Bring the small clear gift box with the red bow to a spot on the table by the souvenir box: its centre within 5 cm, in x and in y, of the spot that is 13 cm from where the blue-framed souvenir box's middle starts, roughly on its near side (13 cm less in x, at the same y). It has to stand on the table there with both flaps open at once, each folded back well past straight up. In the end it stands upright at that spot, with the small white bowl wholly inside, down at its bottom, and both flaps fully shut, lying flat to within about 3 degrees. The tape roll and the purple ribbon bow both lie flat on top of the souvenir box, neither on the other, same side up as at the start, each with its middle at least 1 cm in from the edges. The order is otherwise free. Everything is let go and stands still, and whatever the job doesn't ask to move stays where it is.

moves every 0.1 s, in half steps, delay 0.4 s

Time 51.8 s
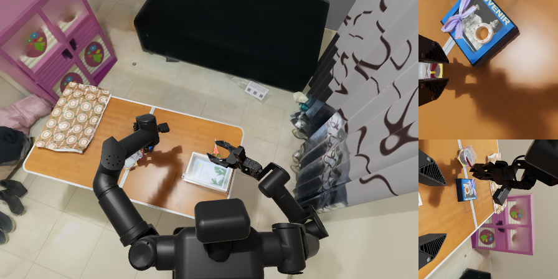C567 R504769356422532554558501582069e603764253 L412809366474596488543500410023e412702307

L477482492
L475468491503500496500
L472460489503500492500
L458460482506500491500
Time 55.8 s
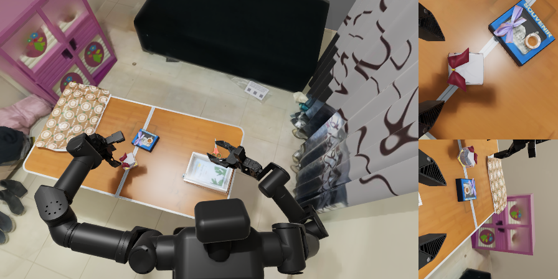C567 R504769356422532554558501582069e603764253 L381793351513599506543500410085e379699268

hold
hold
hold
hold
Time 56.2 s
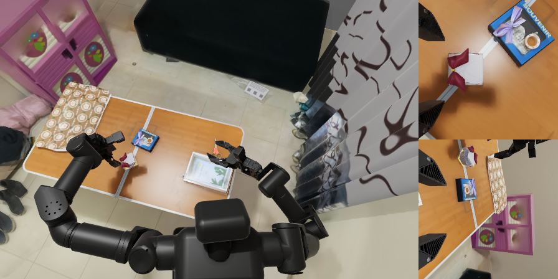C567 R504769356422532554558501582069e603764253 L381793351513599506543500410085e379699268

hold
hold
hold
hold
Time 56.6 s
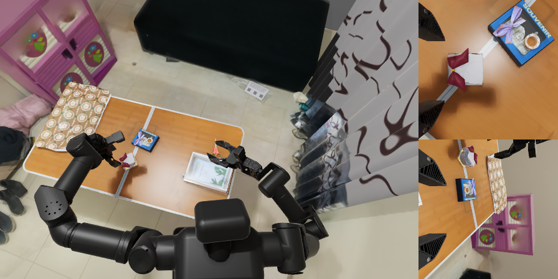C567 R504769356422532554558501582069e603764253 L381793351513599506543500410085e379699268

done
